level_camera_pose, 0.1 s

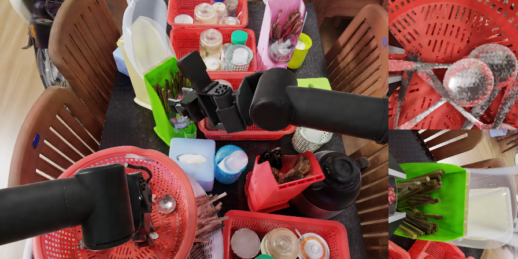R -38 649 450, -53 63 56, 72 -2 70, 43. L -111 747 123, 16 96 -24, -8 26 96, 28. Camera 880, 0 88 48, 100 0 0
R491662362447563556572498570043 L472687281516596476492526596028

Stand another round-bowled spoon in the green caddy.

R491670362447564556572499570032 L472688281516596476492526596000
